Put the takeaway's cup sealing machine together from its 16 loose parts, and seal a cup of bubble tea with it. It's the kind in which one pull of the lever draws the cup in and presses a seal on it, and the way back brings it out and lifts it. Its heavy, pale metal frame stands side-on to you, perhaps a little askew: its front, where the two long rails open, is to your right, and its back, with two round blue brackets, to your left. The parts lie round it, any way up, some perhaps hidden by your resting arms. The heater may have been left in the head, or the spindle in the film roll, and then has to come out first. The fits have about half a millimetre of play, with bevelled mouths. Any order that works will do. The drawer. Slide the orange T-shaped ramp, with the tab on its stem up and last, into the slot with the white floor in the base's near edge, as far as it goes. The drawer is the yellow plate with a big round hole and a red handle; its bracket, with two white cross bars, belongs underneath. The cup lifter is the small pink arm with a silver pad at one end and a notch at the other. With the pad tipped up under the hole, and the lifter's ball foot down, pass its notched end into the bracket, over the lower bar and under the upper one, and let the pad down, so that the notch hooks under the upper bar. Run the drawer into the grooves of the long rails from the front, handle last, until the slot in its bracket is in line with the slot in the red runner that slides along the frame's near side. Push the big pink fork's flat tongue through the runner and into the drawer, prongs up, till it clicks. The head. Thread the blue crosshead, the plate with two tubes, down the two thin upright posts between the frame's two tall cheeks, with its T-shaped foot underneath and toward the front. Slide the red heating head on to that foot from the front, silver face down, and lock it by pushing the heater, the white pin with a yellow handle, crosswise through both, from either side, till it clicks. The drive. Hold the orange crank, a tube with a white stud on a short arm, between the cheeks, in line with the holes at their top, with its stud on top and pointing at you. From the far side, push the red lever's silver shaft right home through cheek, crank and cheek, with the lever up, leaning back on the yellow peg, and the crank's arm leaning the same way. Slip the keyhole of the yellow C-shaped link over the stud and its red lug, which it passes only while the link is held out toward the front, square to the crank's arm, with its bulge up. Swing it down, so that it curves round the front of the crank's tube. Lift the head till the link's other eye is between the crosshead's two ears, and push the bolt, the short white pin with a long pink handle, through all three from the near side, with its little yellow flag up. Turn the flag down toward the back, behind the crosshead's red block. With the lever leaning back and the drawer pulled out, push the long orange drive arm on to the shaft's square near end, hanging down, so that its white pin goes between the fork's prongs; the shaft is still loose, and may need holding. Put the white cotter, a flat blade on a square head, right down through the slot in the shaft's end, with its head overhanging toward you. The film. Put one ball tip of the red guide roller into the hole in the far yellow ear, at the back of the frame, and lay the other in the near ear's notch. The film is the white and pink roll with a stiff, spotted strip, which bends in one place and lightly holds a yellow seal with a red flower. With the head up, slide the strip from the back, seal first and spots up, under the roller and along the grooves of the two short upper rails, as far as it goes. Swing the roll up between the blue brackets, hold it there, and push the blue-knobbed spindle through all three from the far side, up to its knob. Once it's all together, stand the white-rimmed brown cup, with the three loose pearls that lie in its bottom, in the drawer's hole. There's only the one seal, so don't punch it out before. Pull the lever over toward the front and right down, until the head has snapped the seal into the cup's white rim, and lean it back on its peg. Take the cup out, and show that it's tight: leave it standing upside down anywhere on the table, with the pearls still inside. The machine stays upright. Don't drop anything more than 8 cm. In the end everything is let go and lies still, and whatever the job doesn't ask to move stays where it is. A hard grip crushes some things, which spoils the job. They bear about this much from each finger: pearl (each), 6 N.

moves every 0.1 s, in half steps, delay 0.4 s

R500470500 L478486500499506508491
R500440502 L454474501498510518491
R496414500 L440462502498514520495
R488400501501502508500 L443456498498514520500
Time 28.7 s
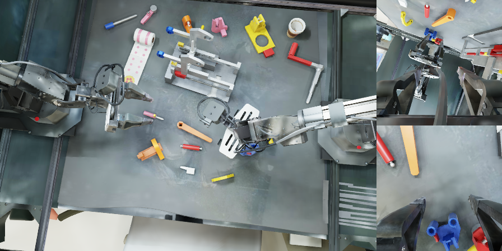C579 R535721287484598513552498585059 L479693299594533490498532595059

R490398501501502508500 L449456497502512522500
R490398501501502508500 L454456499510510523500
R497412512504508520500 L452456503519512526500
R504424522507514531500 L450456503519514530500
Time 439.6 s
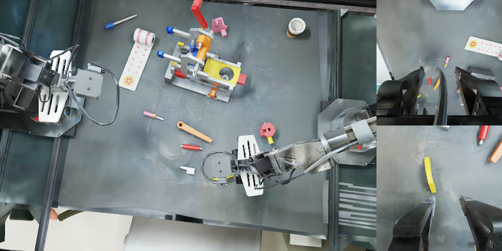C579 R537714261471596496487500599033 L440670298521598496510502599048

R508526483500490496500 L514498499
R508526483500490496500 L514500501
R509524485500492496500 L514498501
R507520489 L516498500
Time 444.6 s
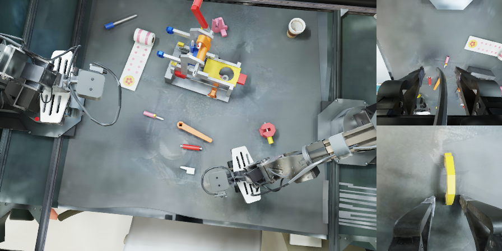C579 R537730256473596494475499597033 L441670298521598496510502600048

hold
hold
hold
R500500500500502500466
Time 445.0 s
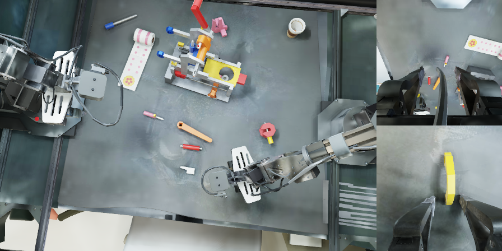C579 R537730256473596494476499597033 L442670298521598497509502600048

R502500502500502498466
R500500502500500498481
R500500500500500498493
R500500500498502500493
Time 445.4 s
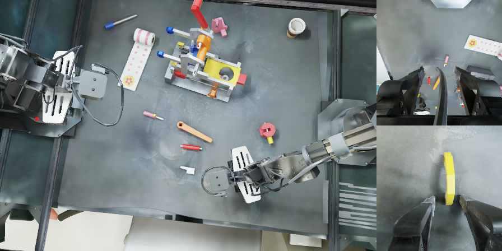C579 R537730256473596494476499597019 L442670298521598497509501600048

R498500500500500500493
hold
hold
hold
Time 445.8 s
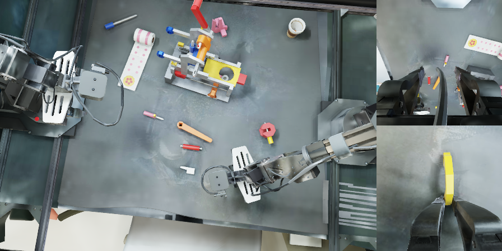C579 R537730256473596494476499597008 L442670298521598497509501600048

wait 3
R500480500
R500462500
R497440510498504498493
R488418519496506500493
R480398544496510498493
R477388567498516496493
R476384579497520492493
R478386583497520492493
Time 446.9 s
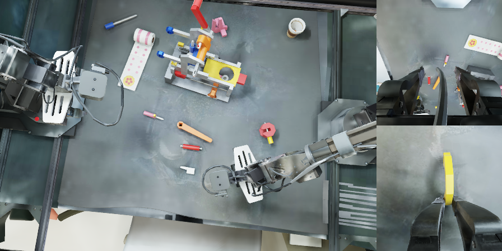C579 R539724257478597495477500597008 L442670298521598497509501600048

R481388586497520490493
R481390588497520492493
R481394592497522490493
R479394593497522490493
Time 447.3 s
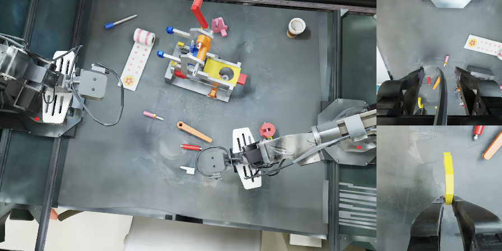C579 R536708270485599496486501599008 L442670298521598497509501600048

R480402599497522490493
R480412601497522488493
R483426594497520488493
R484438584499518490493
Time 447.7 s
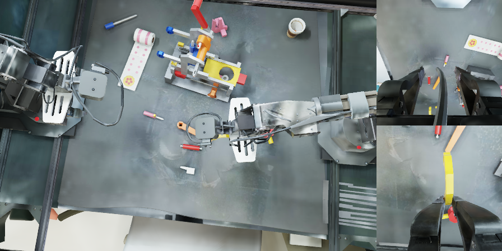C579 R534691285493600497498503600008 L442670298521598497509501600048

R486444576499516490493
R486450576499516490493
R488454580499518490493
R488458578499516492493
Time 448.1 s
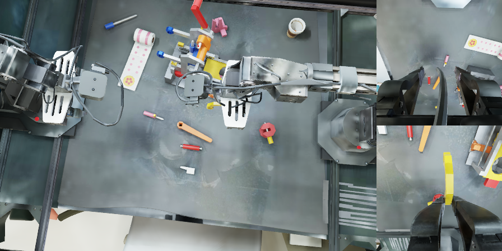C579 R531679301502600496510504599008 L442670298521598497509501600048

R493468555500512496493
R495472547502510498493
R492474541502508498493
R494478543502508498493
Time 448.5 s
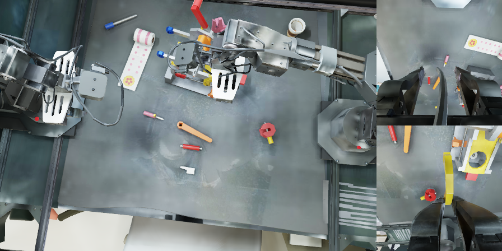C579 R528673314510599494520504598008 L442670298521598497509501600048

R498478538500508500493
R499480532500506500493
R499482526
R498482522502504502493
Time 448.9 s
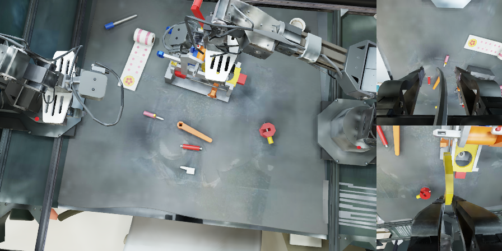C579 R527671320514599493525503597008 L442670298521598497509501600048

R498482520502504502493
R498480520502506502493
R500480522
R502482518
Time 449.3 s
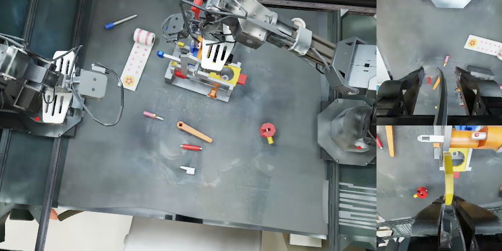C579 R526670324515599492527503596008 L442670298521598497509501600048

R503484514
R503484508
R503484508
R501486506
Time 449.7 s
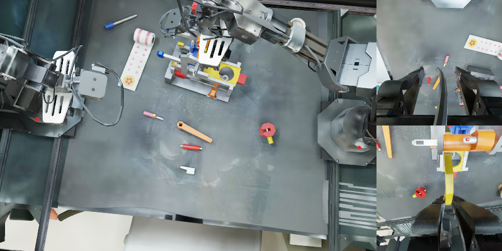C579 R526669327517598492529503596008 L442670298521598497509501600048

R501486506
R503484506
R503484506
R503484506
R503484506
R503486506
R503484508
R503484506
R503484506
R503484506
R503484506
R503484506
R503484506
R503484506
R503484506
R503484506
R503486506
R503486506
R503486506
R502486504
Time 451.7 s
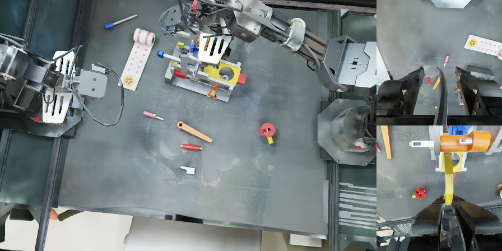C579 R526669327516598492530502595008 L442670298521598497509501600048

R502486504
R499490506500502502493
R497496506
R494502505
R495506507
R493506509
R493504507
R493506507502500500493
R493504507
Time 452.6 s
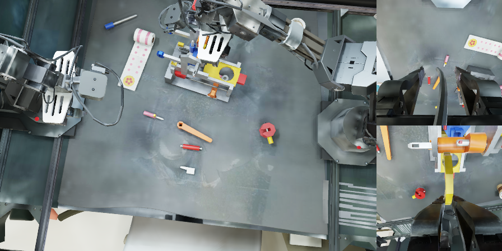C579 R525669328517598492530502595008 L442670298521598497509501600048

R493504507
R492504505
R492504505500500500493
R492504505
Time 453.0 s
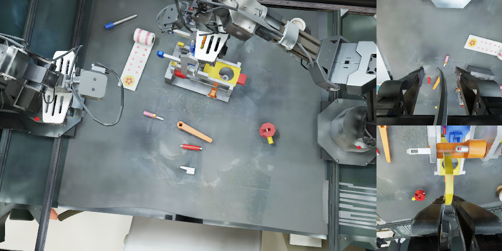C579 R524671329517598493530502595008 L442670298521598497509501600048

R496502502
R498496502
R500496502
R500496502
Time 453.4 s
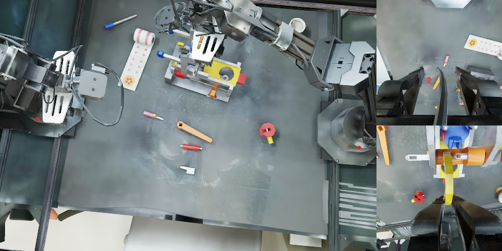C579 R523673330518598492530502595008 L442670298521598497509501600048

R500494502
R500496502
R500496502
R500496502
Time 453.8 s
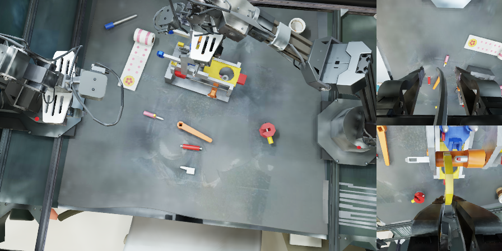C579 R522673330518598493530502595008 L442670298521598497509501600048

R502494502
R502496502
R500496500
R500496502
R500496502
R502494502
R502496502
R500496502
R500496502
R502494502
R500496502
R500496502
R502496500
R500496502
R502496500
R502494502
R502496500
R503496506502502500506
R505494512
R505494514
R508494515
R508496515
R506496516
R508494515500502502500
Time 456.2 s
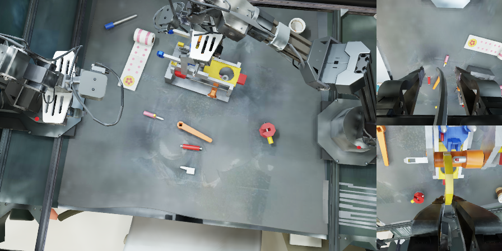C579 R523673331518598493531501595008 L442670298521598497509501600048

R508496521
R510496521502504502500
R511496525502506502500
R510496521
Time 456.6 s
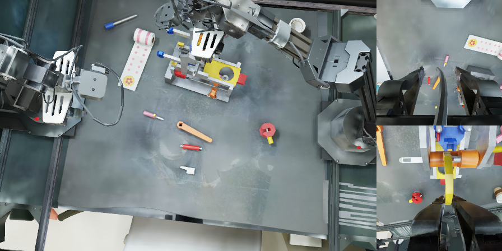C579 R523673332518598493530502595008 L442670298521598497509501600048

R510494519
R508494515
R507494513
R507494513
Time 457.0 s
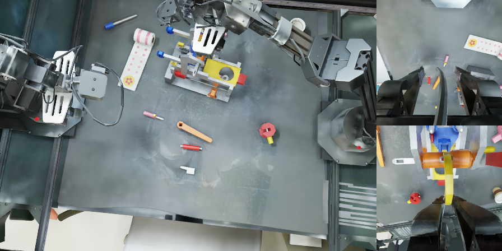C579 R524673335517598493531502595008 L442670298521598497509501600048

R507494513
R507494513
R507494513
R507494513
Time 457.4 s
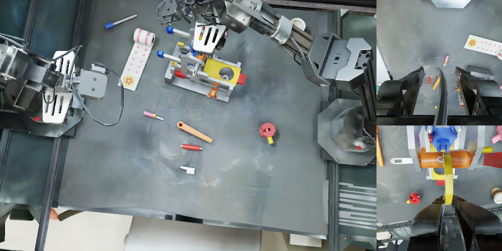C579 R524673335517598493531502595008 L442670298521598497509501600048

R507494513502506502500
R507494511
R507494511
R507494511
R507502507508502515500
R506510503511502529500
R504514502514502539500
R504514502514502541500
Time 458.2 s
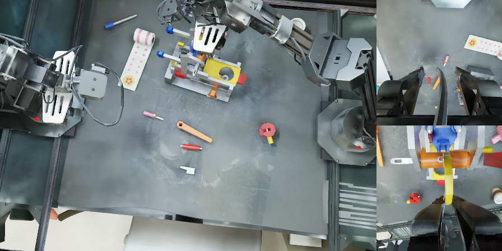C579 R524673335517598492531502595008 L442670298521598497509501600048

R502516502516502541500
R502514502516502541500
R500514504516502541500
R498514504514502541500
